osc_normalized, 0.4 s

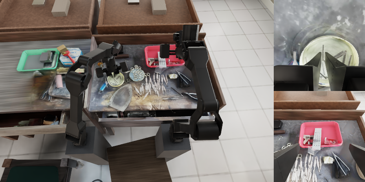R 357 -252 272, 75 -1 -66, -1 -100 0, 86. L 383 92 21, 1 1 -100, 26 -97 0, 6. Camera -183 -35 836, 49 -2 -87, -4 -100 0

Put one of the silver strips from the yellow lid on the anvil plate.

[0.000, 0.000, 0.000, 0.000, 0.000, 0.000, -1.00, -0.002, 0.005, -0.048, 0.000, 0.000, 0.000, 0.86]
